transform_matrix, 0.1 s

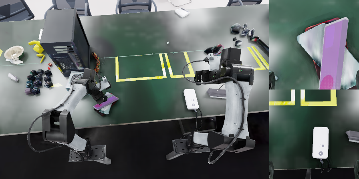R 273 -353 328, 51 0 -86, 1 -100 1, 98. L 338 221 115, 27 -23 -94, -84 -53 -11, 98. Camera -127 23 946, 50 -2 -86, -7 -100 -2
right matrix: 0.857 0.010 0.515 0.273 0.013 -1.000 -0.003 -0.353 0.515 0.009 -0.857 0.328; gripper: 0.098
left matrix: 0.475 -0.838 0.269 0.338 -0.813 -0.535 -0.230 0.221 0.336 -0.109 -0.935 0.115; gripper: 0.098

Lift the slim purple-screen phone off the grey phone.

left matrix: 0.413 -0.878 0.242 0.343 -0.848 -0.467 -0.250 0.199 0.333 -0.102 -0.937 0.088
